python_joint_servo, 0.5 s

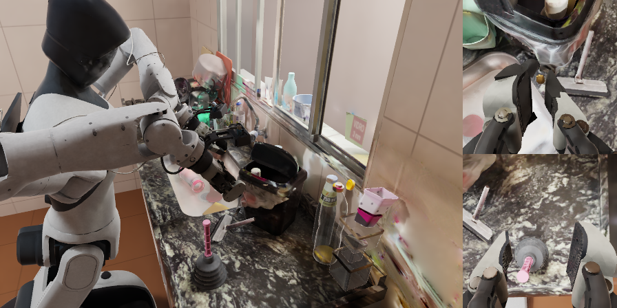R joints -44 44 70 -126 41 14 46, 369 -401 457, 67 0 -75, 0 -100 0, 52. L joints 134 78 -160 -112 -58 49 -4, 428 -107 394, 67 -40 -62, -52 -85 -3, 6. Camera 146 -1028 932, 28 82 -50, 95 -32 0
right.servo_j([-0.775, 0.769, 1.221, -2.197, 0.716, 0.242, 0.808])
right.gripper.move(0.052)
left.servo_j([2.333, 1.355, -2.785, -1.949, -1.008, 0.858, -0.073])
left.gripper.move(0.006)

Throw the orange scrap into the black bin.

left.servo_j([2.432, 1.788, -2.722, -1.433, -1.098, 0.789, 0.116])
left.gripper.move(0.000)
